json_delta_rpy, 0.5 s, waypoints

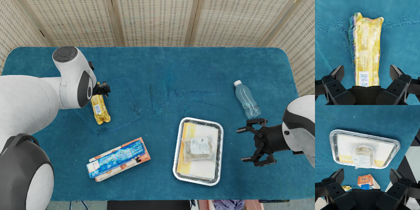R 376 -289 175, -4 57 -82, -100 -7 0, 85. L 566 269 53, 0 0 -100, 41 -91 0, 85. Camera 225 -7 880, 37 1 -93, 5 -100 1

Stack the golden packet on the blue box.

{"right": {"position": {"x": 0.0, "y": 0.0, "z": 0.1}}, "left": {"position": {"x": -11.5, "y": -2.8, "z": 6.9}, "rotation": {"roll": -0.1, "pitch": -0.1, "yaw": -0.1}}}
